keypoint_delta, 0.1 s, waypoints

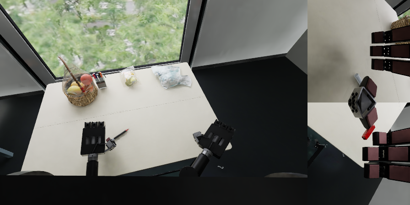R 315 784 335, -11 43 90, 99 10 7, 7, tips -22 93 159, -20 110 139, -37 115 103, -36 136 80. L -298 812 348, 60 46 65, 76 -9 -64, 35, tips -22 -99 156, -32 -133 150, -40 -154 127, -38 -171 100. Base. Camera 863, -1 81 59, 100 1 0

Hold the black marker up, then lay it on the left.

R498500499507501501498500500t501500500i500501501m501500500r500500500 L500500500497500503504499497t499500500i500500500m500500500r500500500 B502492477
